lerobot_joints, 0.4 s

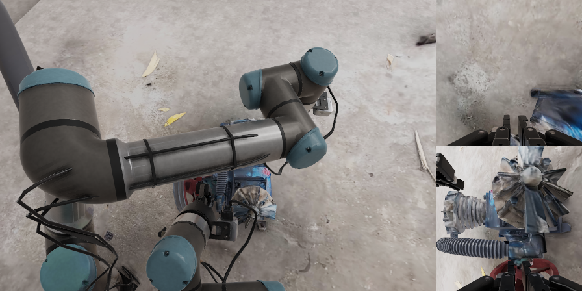R joints 126 -110 141 -165 -101 -86, 312 77 249, 67 24 -70, -61 -36 -70, 13. L joints 53 -72 82 -97 -78 -158, 595 37 240, 9 19 -98, -85 -50 -17, 13. Camera 37 -134 1011, 46 31 -83, 55 -83 0
{"right_j1.pos": 126.3, "right_j2.pos": -110.4, "right_j3.pos": 140.7, "right_j4.pos": -164.7, "right_j5.pos": -101.3, "right_j6.pos": -85.9, "right_grip.pos": 15, "left_j1.pos": 52.9, "left_j2.pos": -72.4, "left_j3.pos": 82.0, "left_j4.pos": -96.9, "left_j5.pos": -78.0, "left_j6.pos": -158.3, "left_grip.pos": 15}

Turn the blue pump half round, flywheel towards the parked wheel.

{"right_j1.pos": 125.7, "right_j2.pos": -109.5, "right_j3.pos": 141.2, "right_j4.pos": -166.5, "right_j5.pos": -101.1, "right_j6.pos": -85.8, "right_grip.pos": 15, "left_j1.pos": 53.1, "left_j2.pos": -72.5, "left_j3.pos": 82.7, "left_j4.pos": -97.5, "left_j5.pos": -78.0, "left_j6.pos": -158.1, "left_grip.pos": 15}
